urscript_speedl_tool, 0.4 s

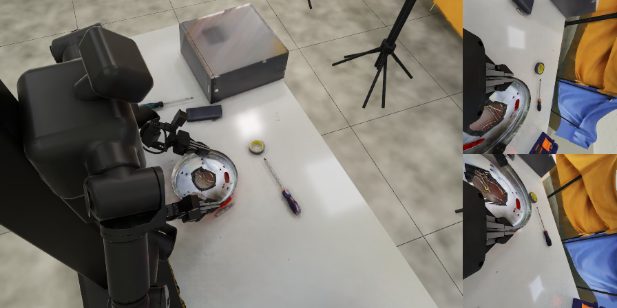R -55 1119 474, 80 49 35, 25 26 -93, 6. L -96 1119 702, 88 48 -4, 10 -27 -96, 6. Camera 1189, 0 85 52, 100 0 0

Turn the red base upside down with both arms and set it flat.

speedl(in_tool([0.003, -0.002, -0.002, 0.01, 0.01, 0.01]), a=5) # right
rq_move(255) # right
speedl(in_tool([0.000, 0.000, 0.002, 0.01, -0.01, 0.01]), a=5) # left
rq_move(255) # left
